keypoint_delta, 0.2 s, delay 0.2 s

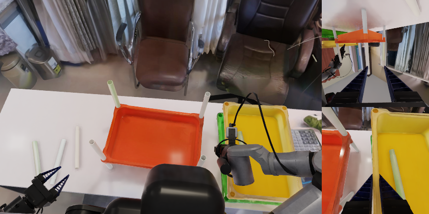R 284 1023 359, 10 82 56, 99 -7 -8, 18. L -409 974 238, 64 18 75, -76 0 65, 51. Camera 1204, -1 87 49, 100 1 0

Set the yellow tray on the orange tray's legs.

R499490500519498500483501503 L500500500496500503503500497
